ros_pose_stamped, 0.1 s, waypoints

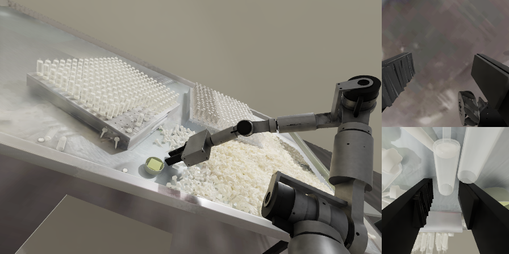R 641 -456 18, 44 34 -83, -60 80 0, 33. L 448 445 -427, 31 0 -95, -3 -100 -1, 72. Base. Head -46 41. Camera 322 -22 478, 50 -71 -49, -59 -69 41
right_pose: {position: {x: 0.6411, y: -0.4562, z: 0.0184}, orientation: {x: -0.303, y: 0.907, z: 0.094, w: 0.275}}
right_gripper: {position: 0.0329}
left_pose: {position: {x: 0.4482, y: 0.4445, z: -0.4266}, orientation: {x: -0.987, y: 0.015, z: -0.157, w: 0.002}}
left_gripper: {position: 0.0720}
base: {forward: 0.0000, left: 0.0000, turn_left: 0.000}
head: {pan: -0.801, tilt: 0.716}

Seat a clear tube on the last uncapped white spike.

right_pose: {position: {x: 0.6282, y: -0.4650, z: 0.0177}, orientation: {x: -0.305, y: 0.905, z: 0.096, w: 0.281}}
left_pose: {position: {x: 0.4477, y: 0.4444, z: -0.4269}, orientation: {x: -0.988, y: 0.015, z: -0.156, w: 0.003}}
head: {pan: -0.799, tilt: 0.714}
